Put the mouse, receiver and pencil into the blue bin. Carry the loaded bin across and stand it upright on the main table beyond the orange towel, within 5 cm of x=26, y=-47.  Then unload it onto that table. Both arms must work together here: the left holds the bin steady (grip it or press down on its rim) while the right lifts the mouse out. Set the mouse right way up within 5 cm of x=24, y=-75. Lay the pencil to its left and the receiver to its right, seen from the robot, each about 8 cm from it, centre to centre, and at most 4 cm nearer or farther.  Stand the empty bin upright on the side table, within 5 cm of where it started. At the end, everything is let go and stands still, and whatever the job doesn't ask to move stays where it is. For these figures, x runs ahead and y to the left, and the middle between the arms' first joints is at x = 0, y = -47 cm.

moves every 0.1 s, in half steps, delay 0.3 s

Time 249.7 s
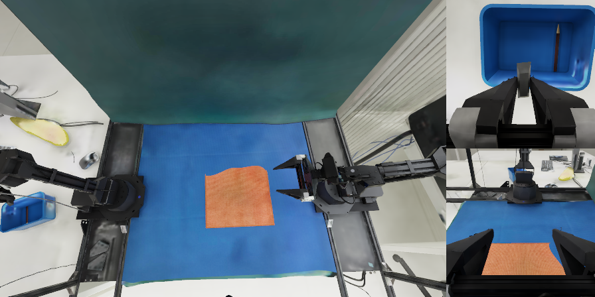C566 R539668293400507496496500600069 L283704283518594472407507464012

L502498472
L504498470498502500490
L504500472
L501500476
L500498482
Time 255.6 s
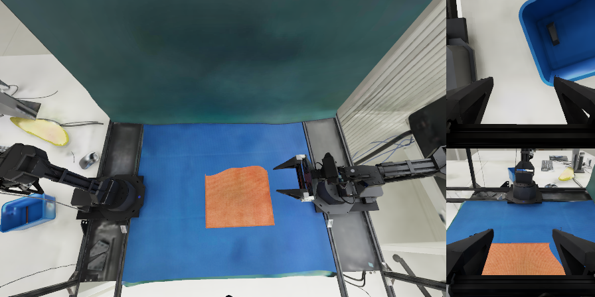C566 R539668293400507496496500600069 L303707292520590462403524506068

L532508572505546507500
L534508572505546507500
L535508570505544507500
L532508574505546505500
L534510574505546503500
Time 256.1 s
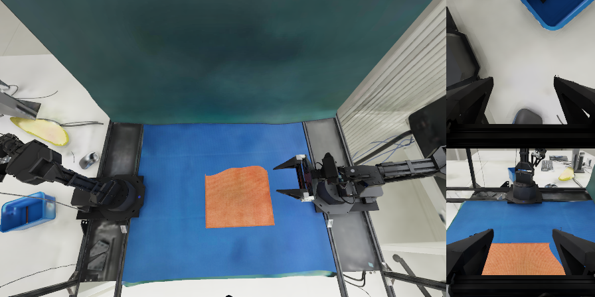C566 R539668293400507496496500600069 L309707306502592462408517536068

L534510572505546503500
L534510572505546505500
L534512572505544503500
L534512572505544503500
L531526568506542501500
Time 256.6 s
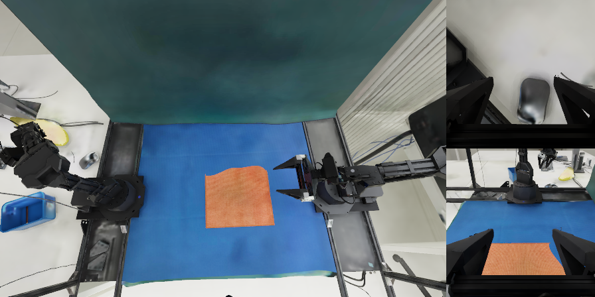C566 R539668293400507496496500600069 L317708323483594470427508568068

L528538561506538501500
L520534541502526500500
L515542526500516498500
L511548515498510498500
L510552512496510497500
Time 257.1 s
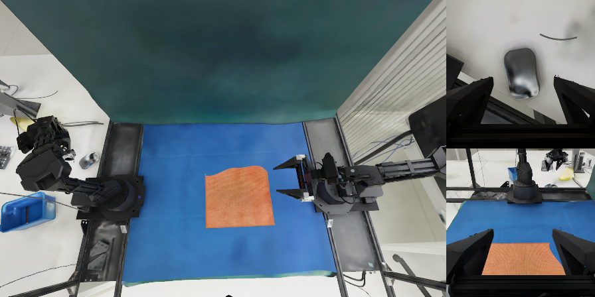C566 R539668293400507496496500600069 L322710336473595482449501586068

L510546512496508497500
L509536508496506497500
L507532504
L506532501
L506534501
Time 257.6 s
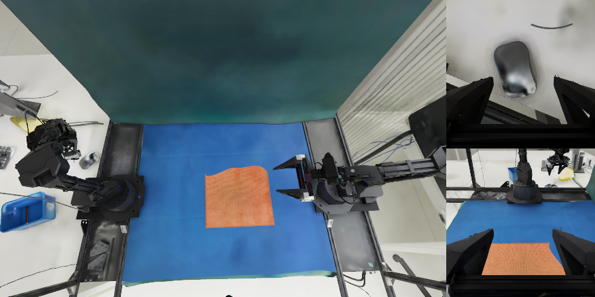C566 R539668293400507496496500600069 L324716339470595487457499590068

L508534502
L508532502
L508530502
L508524502
L508520502
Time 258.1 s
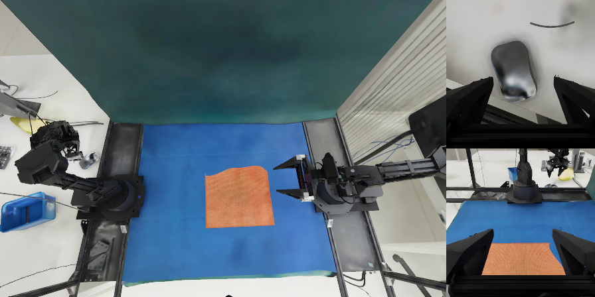C566 R539668293400507496496500600069 L324720340470595487458499591068

L508518502
L506516499
L508516502
L506516501
L506516501
L508516502
L508516500
L508516500
L508516502
L506514501
L506514501
L508514502
L508514502
L506514501
L508514502
L508514502
L508514502
L506514501
L508514502
L506512501
L506510501
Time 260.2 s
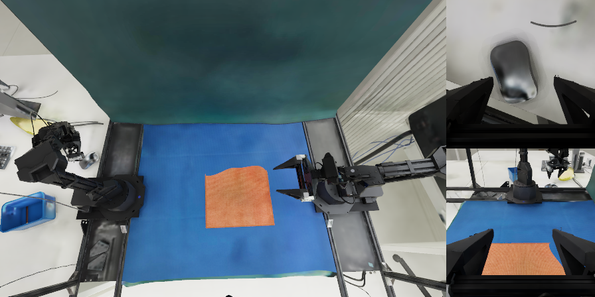C566 R539668293400507496496500600069 L324722340470595487458500591068

L504510501
L504510501
L507518495498486498500
L511526488498474498500
L514538482496466497500
L514544480496464497500
L513556484496474497500
L508564489496486497500
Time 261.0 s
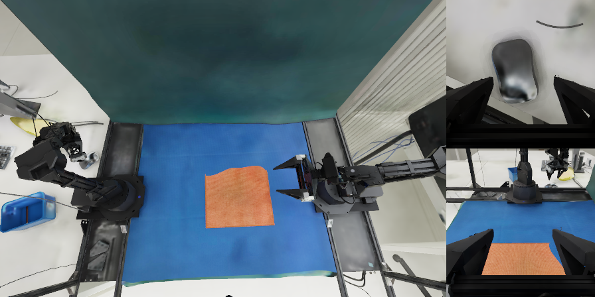C566 R539668293400507496496500600069 L325724339472595484449499586068

L507562495496496497500
L505556495
L505544495
L505532495
L505526495
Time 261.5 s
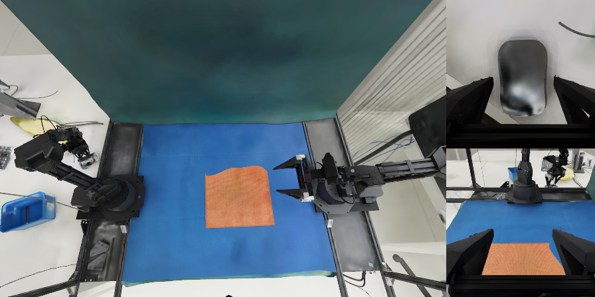C566 R539668293400507496496500600069 L326734337475595480437499577068

L507526493
L505520495
L506514493
L507512493496498497460
L507510493496498497460
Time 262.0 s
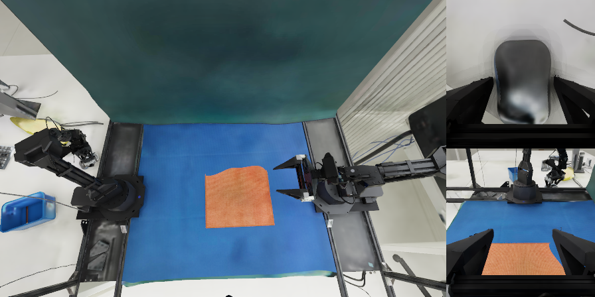C566 R539668293400507496496500600069 L326739337475595480437499578068

L505510495496498497460
L507510493496498497460
L505510495496500497460
L507484493496492497490
L507458493496484497490
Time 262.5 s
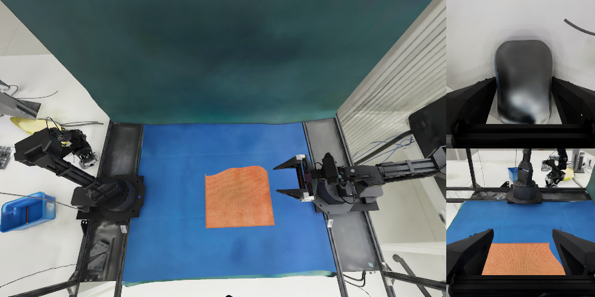C566 R539668293400507496496500600069 L326739337475595480437499577059

L504416499500474500490
L501388504502470500490
L495376495502464500490
L489376485502458498490
L473396464500454498490
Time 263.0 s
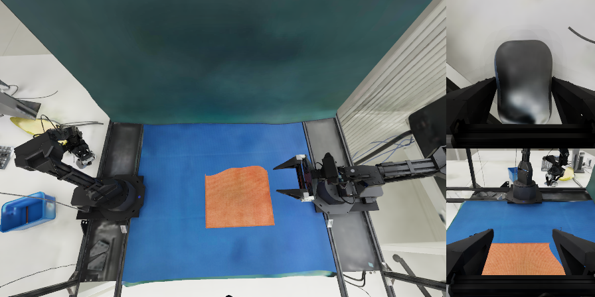C566 R539668293400507496496500600069 L327730336478594475429501570059

L458414447500452500490
L452446437502456500490
L448468434502462500490
L448482436502466500490
L448488436500470500490
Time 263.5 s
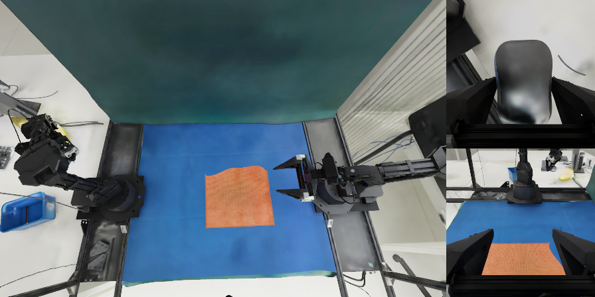C566 R539668293400507496496500600069 L322708329486594470411502546059

L448494436500472500490
L448500436498472500490
L462502456498480500490
L460502453498482500490
L454502446500480500490
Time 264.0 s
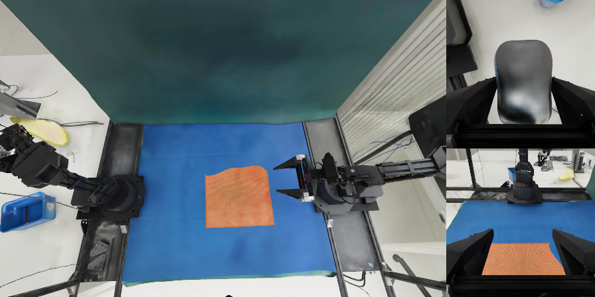C566 R539668293400507496496500600069 L313704316493595468403501524059

L446502434500474500490
L459502451500480500490
L459500453500480500490
L453500448498480498490
L448502434498474498490
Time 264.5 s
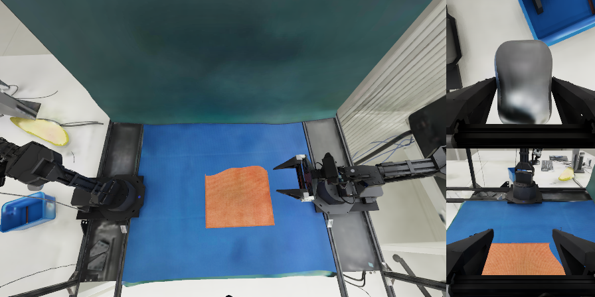C566 R539668293400507496496500600069 L304704304498594467400501507059

L461502451500480500490
L461500451500480500490
L455500450500480500490
L454500444500478500490
L458500447500480500490
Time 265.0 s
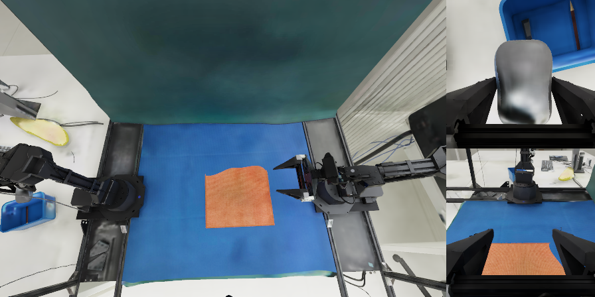C566 R539668293400507496496500600069 L295704292504594467400501490059

L466500458500484500490
L470500467500486500490
L475500472500488500490
L481500482500492500490
L483500484500492500490
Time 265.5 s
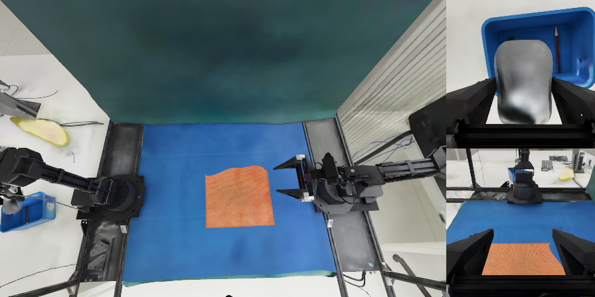C566 R539668293400507496496500600069 L288704282509594467403501477059

L484500487500492500490
L483498482500492500490
L483500482500492500490
L485500483502492502490
L487500485502492502490
